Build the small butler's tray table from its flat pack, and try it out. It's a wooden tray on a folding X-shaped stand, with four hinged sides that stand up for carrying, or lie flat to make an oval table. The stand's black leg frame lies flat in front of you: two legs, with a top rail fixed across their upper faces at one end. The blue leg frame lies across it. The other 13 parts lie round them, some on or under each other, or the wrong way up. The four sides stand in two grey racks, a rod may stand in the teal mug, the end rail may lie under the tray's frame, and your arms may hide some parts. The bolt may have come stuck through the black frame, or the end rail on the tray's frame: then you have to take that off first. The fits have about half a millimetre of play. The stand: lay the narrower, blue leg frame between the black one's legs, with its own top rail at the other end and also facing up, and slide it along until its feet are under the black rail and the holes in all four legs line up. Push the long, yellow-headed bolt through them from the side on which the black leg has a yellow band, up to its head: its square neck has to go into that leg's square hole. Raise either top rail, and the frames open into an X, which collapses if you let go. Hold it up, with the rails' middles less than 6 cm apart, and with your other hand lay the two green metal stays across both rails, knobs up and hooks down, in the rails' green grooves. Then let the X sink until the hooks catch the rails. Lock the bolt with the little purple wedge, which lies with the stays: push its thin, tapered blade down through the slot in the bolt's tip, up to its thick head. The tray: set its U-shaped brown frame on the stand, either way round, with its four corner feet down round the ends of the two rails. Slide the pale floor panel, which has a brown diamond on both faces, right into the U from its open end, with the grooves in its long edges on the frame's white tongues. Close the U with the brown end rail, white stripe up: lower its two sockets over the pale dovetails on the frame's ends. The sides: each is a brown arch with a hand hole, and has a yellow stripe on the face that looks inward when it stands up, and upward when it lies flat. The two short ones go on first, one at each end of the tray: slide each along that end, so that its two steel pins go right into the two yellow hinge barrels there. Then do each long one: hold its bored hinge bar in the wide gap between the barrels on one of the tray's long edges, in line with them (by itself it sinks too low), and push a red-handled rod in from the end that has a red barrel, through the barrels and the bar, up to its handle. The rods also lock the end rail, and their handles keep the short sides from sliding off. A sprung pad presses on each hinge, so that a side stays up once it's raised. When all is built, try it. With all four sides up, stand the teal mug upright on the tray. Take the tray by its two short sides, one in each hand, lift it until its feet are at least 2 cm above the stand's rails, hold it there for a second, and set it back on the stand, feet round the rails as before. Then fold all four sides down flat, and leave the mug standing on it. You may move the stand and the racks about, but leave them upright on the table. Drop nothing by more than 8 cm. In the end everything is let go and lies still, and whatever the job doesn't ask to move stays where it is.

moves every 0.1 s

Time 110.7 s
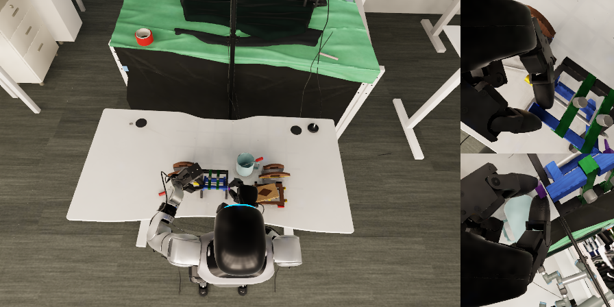C560 R513763357451569554498438578009e555740294 L478760357564573477503468405012e451726302

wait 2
R500501501497499500495
R499502503494499501495
R499503504492499502495
R500504504492499502495
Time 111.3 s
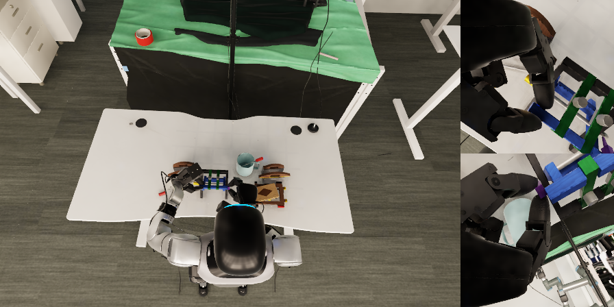C560 R513764358450571549497442582009e555740295 L478760357564573478503468405012e451726302

R500502503495499502495
R500501501497500501495
hold
hold
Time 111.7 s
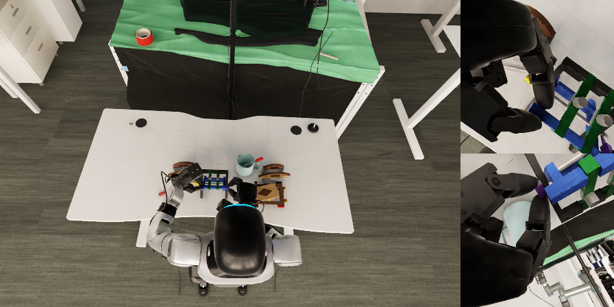C560 R513764359449572547497445583009e555740296 L478760357564573478503468405012e451726302

hold
hold
R501500501
hold
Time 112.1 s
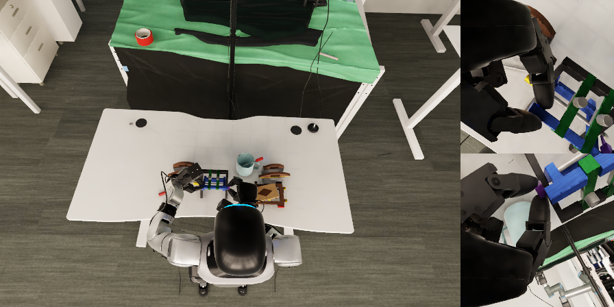C560 R513764359449573546497445584009e555740296 L478760357564573478503468405012e451726302

hold
hold
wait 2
R500501502
R500502502
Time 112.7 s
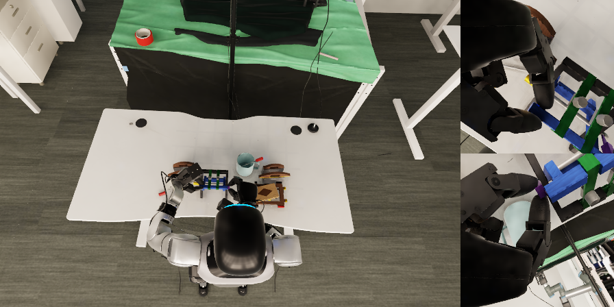C560 R513764359449572546498445583009e555740296 L478760357564573478503468405012e451726302

R500504503
R500504502
R500504503
R501504503499501499495
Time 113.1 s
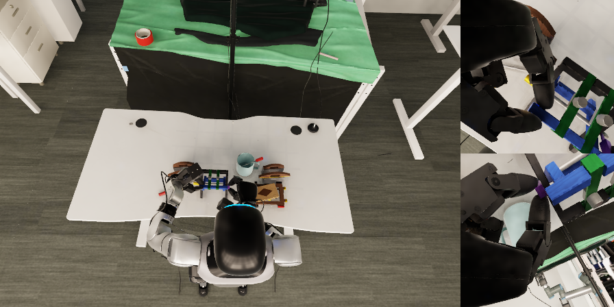C560 R513765360449573546497445584009e554740297 L478760357564573478503468405012e451726302

R500504503
R500505504
R501505504
R501505504
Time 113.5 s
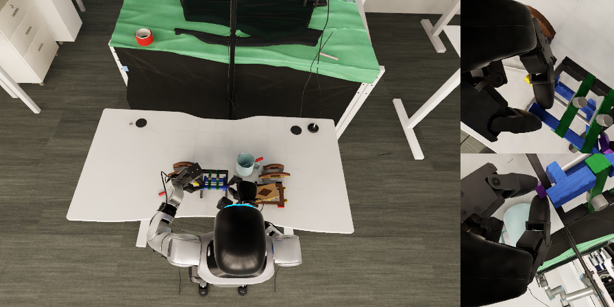C560 R513767361450574545497446584009e554739298 L478760357564573478503468405012e451726302

R500505503
R500505504
R500505504
R500505504
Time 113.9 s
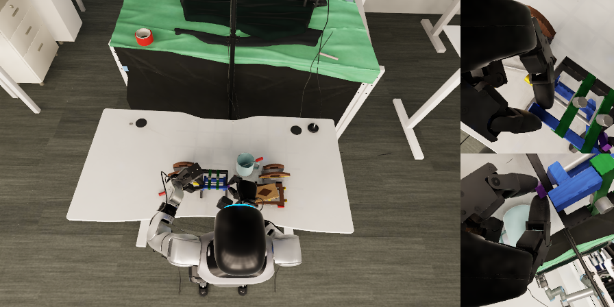C560 R513768362450573546497446584008e553739299 L478760357564573478503468405012e451726302

R500503502
R500502501
hold
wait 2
R501502500
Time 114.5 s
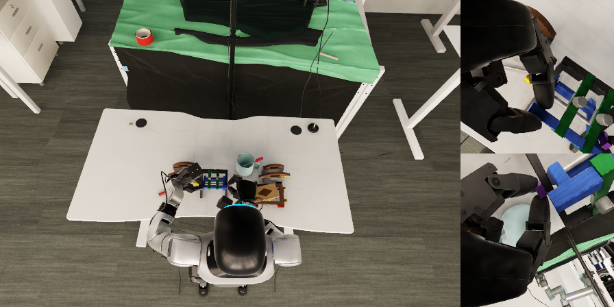C560 R513768363449573546498445584008e552739300 L478760357564573478504468405012e451726302

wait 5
R500500500
hold
hold
hold
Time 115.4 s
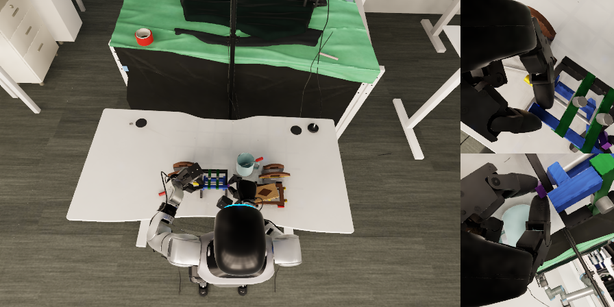C560 R513768363450573546498446584008e552739300 L478760357564573478504468405012e451726302

R500500500500500500520
R500500500500500500520
R500500500500500500516
R499498500501500501511
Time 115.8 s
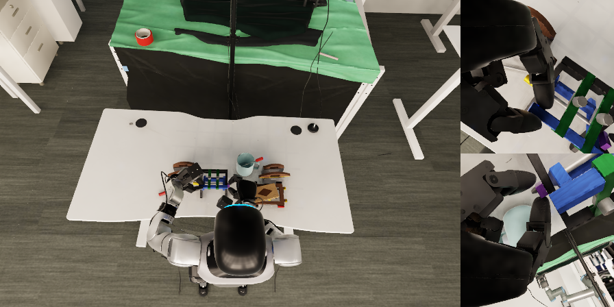C560 R513769363450574545498446584016e552739300 L478760357564573478504468405012e451726302

R499499500501500501508
R499498500501500501507
R499499500501500501506
R500500500501500500505
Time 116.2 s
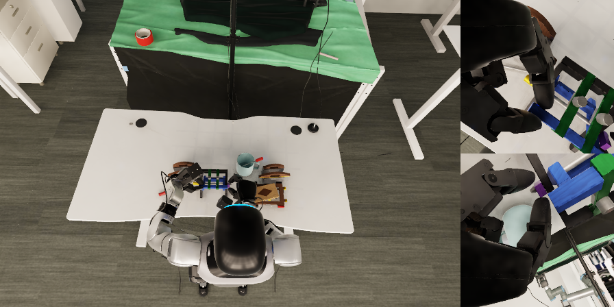C560 R513768363450573546498446584019e552739300 L478760357564573478504468405012e451726302

R500500500500500500505
R500500500500500500505
R500500500500500500505
R503496497
R506492494
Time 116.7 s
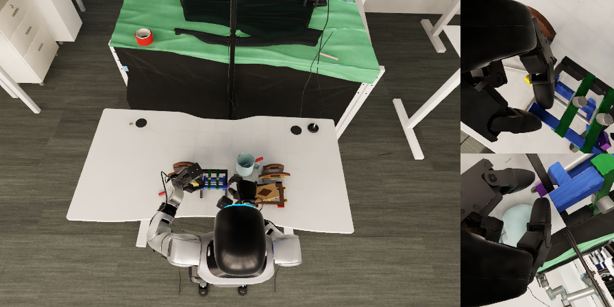C560 R513768362449573546498446584019e553739299 L478760357564573478503468405012e451726302

R507488493
R507487494
R504491496
R502495498
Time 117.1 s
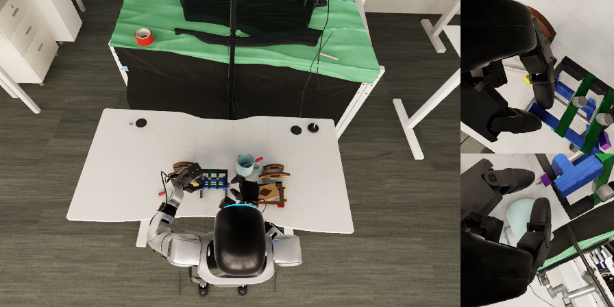C560 R515765361449573546499446584019e556739297 L478760357564573478503468405012e451726302

hold
hold
hold
hold
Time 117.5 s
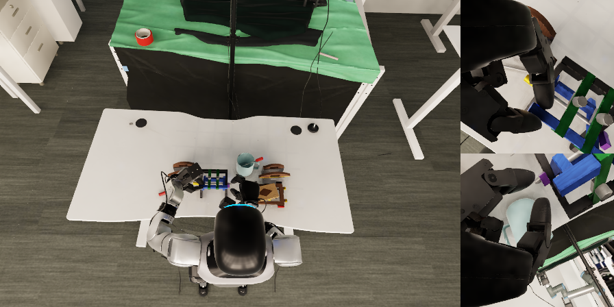C560 R515764360449573546498446584019e556739297 L478760357564573478503468405012e451726302

hold
hold
hold
R512492498495499494540
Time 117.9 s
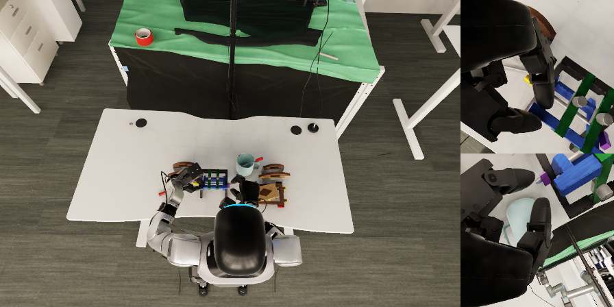C560 R516764360450574545497446584023e557739297 L478760357564573478503468405012e451726302

R524485497490498489540
R531483497488498485540
R531486496487498485537
R531491497487498485528
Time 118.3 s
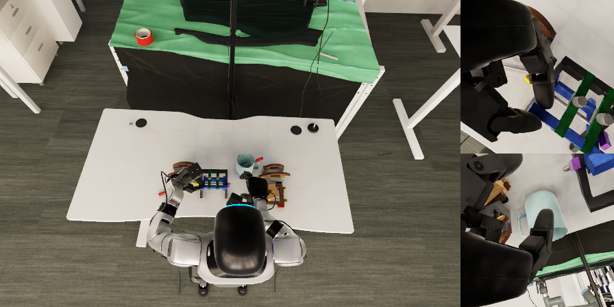C560 R526760359463587532486461591058e566736298 L478760357564573478503468405012e451726302

R532494497487499485520
R531497498488499485513
R532497498488499485509
R532500499488499485507
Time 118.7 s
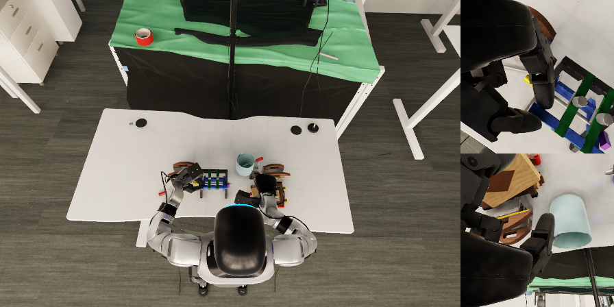C560 R536759357480597516477480595069e573731301 L478760357564573478503468405012e451726302

R529501499489499487506
R523502500492500490506
R518503501495500492505
R515504503496500494505
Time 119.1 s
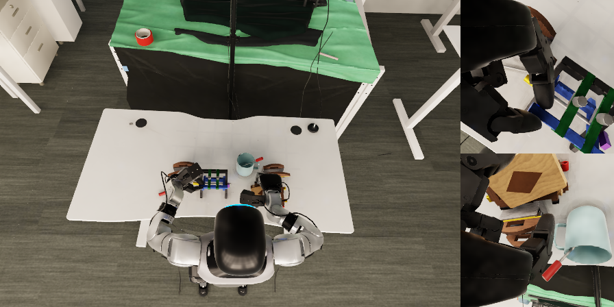C560 R543760356491599505473493596070e577727303 L478760357564573478503468405012e451726302

R514504504497501494505
R513503504498501495505
R512503504498501496505
R512502505499501496505
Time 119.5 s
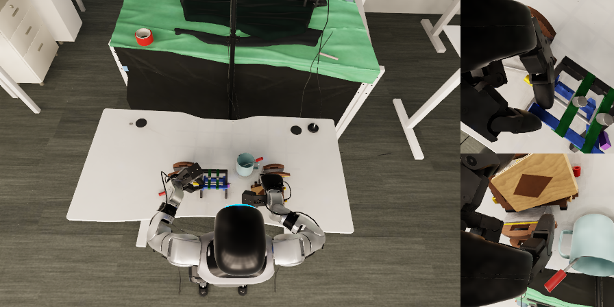C560 R546762356496600501472498596070e578726304 L478760357564573478503468405012e451726302

R511502505498501496505
R511502504498501496500
R509500505499502498500
R507499505
